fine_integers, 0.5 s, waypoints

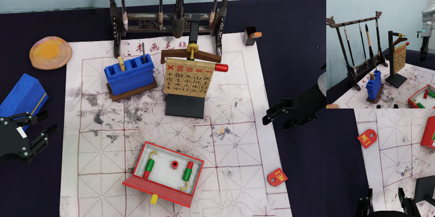R 451 -215 71, -6 44 -90, 9 90 43, 50. L 424 244 198, 56 -78 -26, -81 -58 0, 26. Camera 164 52 808, 41 -3 -91, -6 -100 0
45062,-21509,7116,-1092,-29787,-6854,4970,42434,24427,19754,18915,-9745,14599,2566

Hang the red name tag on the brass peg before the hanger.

36223,-21103,5231,6138,-30646,-1195,5104,42354,24429,19692,18934,-9770,14565,2630
